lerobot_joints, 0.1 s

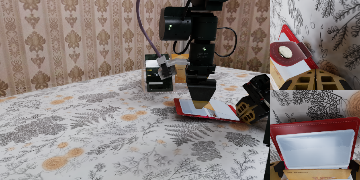R joints 54 134 112 -67 0 17, 270 61 45, 2 1 -100, 60 -80 0, 84. L joints -77 101 44 -16 -37 28, 168 22 14, 64 -9 -76, -75 12 -65, 0. Camera -8 536 228, 69 -65 -30, -69 -73 0
{"right_j1.pos": 53.9, "right_j2.pos": 133.6, "right_j3.pos": 112.0, "right_j4.pos": -67.2, "right_j5.pos": 0.4, "right_j6.pos": 17.1, "right_grip.pos": 90, "left_j1.pos": -77.0, "left_j2.pos": 101.0, "left_j3.pos": 43.9, "left_j4.pos": -15.5, "left_j5.pos": -37.1, "left_j6.pos": 28.0, "left_grip.pos": 0}

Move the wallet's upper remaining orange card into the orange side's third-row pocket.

{"right_j1.pos": 52.9, "right_j2.pos": 139.8, "right_j3.pos": 122.0, "right_j4.pos": -72.6, "right_j5.pos": -0.1, "right_j6.pos": 15.9, "right_grip.pos": 87, "left_j1.pos": -76.8, "left_j2.pos": 102.1, "left_j3.pos": 44.1, "left_j4.pos": -16.6, "left_j5.pos": -35.3, "left_j6.pos": 27.8, "left_grip.pos": 0}
